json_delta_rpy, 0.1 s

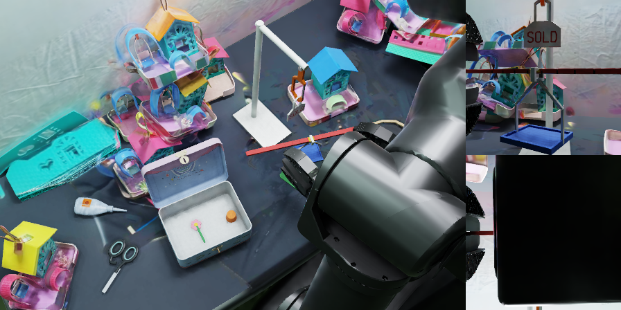R 184 -110 134, 98 22 0, 0 0 100, 4. L 247 44 131, 100 -8 0, 0 0 -100, 27. Camera -22 469 1084, 33 -33 -89, -70 -71 0

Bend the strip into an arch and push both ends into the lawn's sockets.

{"right": {"grip": 0.00}, "left": {"position": {"x": 3.3, "y": -0.9, "z": -0.1}, "grip": 0.34}}
